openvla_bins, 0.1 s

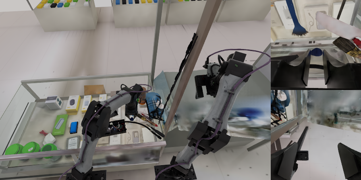R 347 27 693, -4 20 98, 100 -7 5, 87. L -24 180 940, 2 52 85, 100 -1 -2, 26. Camera 861, -2 -63 -77

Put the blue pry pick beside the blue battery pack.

128 128 128 128 128 128 255 128 128 128 128 128 128 56
